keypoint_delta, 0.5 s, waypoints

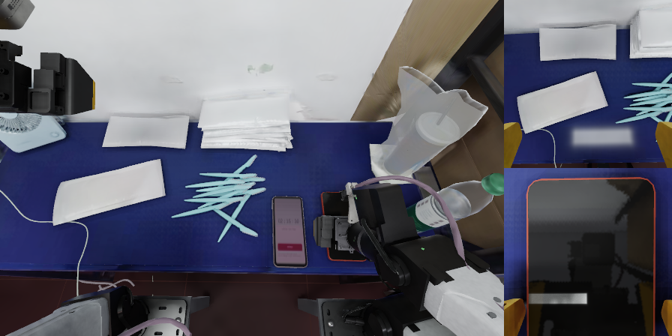R 208 534 126, 1 91 41, 100 0 -2, 94. L -268 221 219, 0 88 48, 100 1 -3, 94. Camera 549, 0 89 46, 100 1 0

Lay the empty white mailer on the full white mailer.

R493408531494509473503510474 L500500500500500500500500500
